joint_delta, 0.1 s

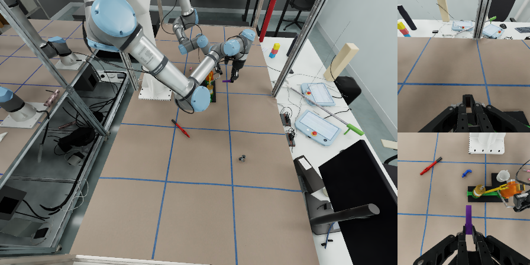R joints 51 -35 82 -112 128 222, 592 -134 237, -12 -1 -99, -2 100 0, 20. L joints -27 -129 -96 -98 -77 -73, 532 95 127, 54 2 -84, 3 -100 0, 15. Camera 402 -1118 1009, -2 56 -83, 100 6 1

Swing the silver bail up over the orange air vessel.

R500500500500500500480 L533521463502587485485
